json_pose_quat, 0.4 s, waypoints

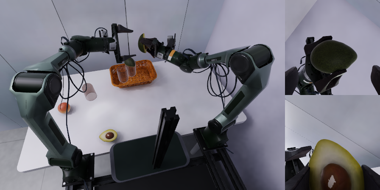R 401 -76 330, 70 71 8, 42 -33 -84, 62. L 393 -9 346, 23 -94 -24, 66 -4 75, 99. Camera -202 70 727, 60 -13 -79, -22 -98 0
{"right": {"position": [0.401, -0.076, 0.330], "rotation": [0.575, -0.675, 0.075, -0.456], "gripper": 0.062}, "left": {"position": [0.393, -0.009, 0.346], "rotation": [0.601, 0.707, 0.348, -0.136], "gripper": 0.099}}

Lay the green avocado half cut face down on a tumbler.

{"right": {"position": [0.397, -0.075, 0.334], "rotation": [0.579, -0.671, 0.071, -0.458], "gripper": 0.056}, "left": {"position": [0.387, -0.011, 0.353], "rotation": [0.603, 0.708, 0.340, -0.140], "gripper": 0.100}}
